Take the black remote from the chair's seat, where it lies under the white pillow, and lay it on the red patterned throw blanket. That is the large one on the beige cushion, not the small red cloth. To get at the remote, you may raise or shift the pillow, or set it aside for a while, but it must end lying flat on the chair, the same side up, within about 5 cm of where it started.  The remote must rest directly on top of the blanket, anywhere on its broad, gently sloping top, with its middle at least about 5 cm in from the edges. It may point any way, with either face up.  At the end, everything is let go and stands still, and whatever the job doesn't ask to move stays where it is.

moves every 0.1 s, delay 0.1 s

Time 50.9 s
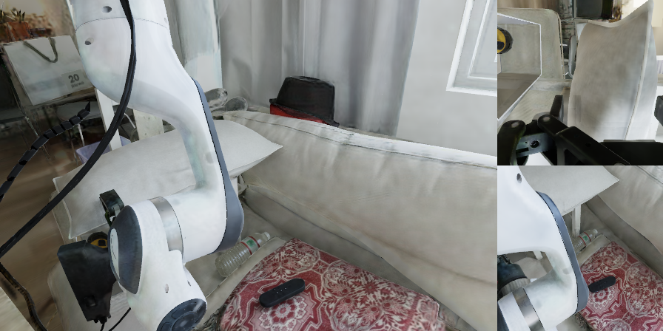C528 R418596379438506579498400506089e445475347

hold
hold
R499498500
R499498500
R508497488
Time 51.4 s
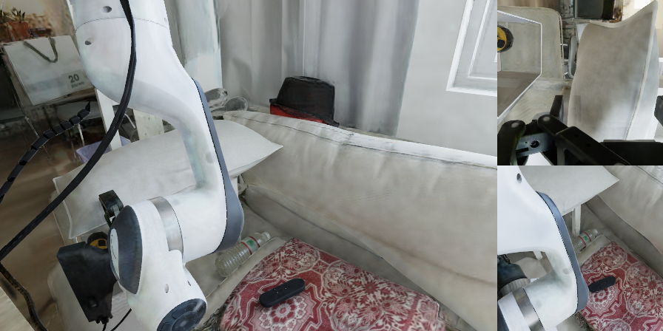C528 R418596378438506578496400505089e445475347

R517496477
R519495474
R523491468
R524488466
R520488470
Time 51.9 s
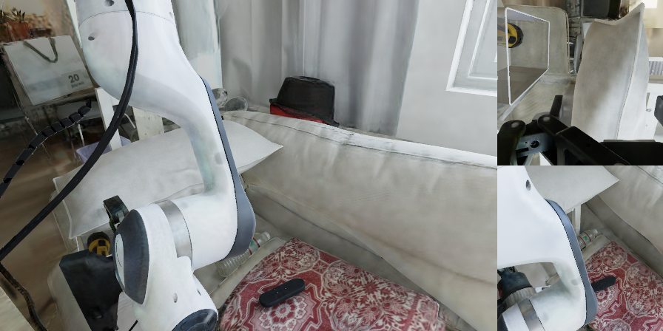C528 R424596372439510579493400507089e447475345

R523474466498499500500
R525460463495499497500
R518461473496499497500
R510466486
R500477497
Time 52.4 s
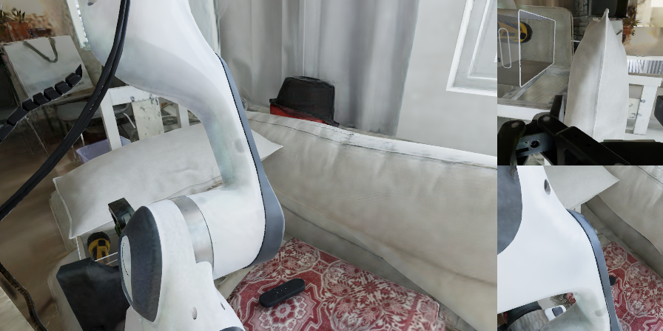C528 R434590359440515579490401511089e449469341

R493488500499497502500
R492494499498497503500
R495497499498497502500
R499498499
R503498499
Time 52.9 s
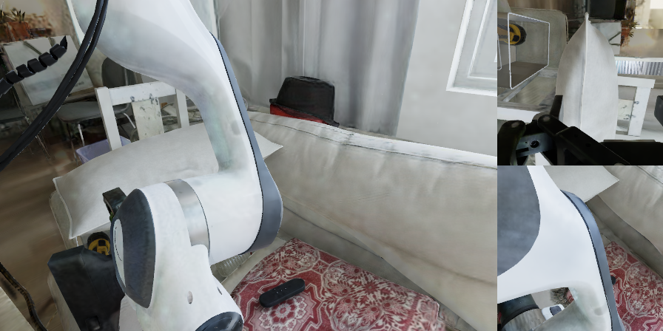C528 R432586359439515578490401511089e448465341

R504498499
R504499500
hold
hold
hold
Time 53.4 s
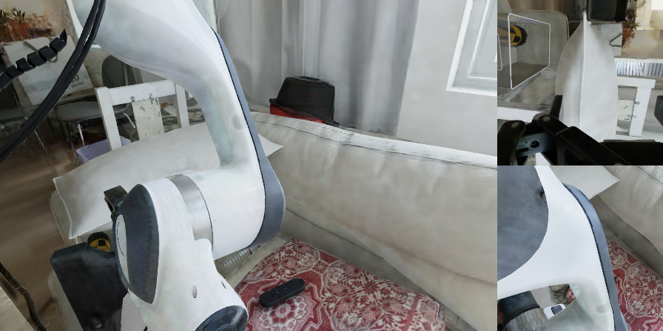C528 R433585359438516577490401512089e448464341

hold
hold
hold
hold
hold
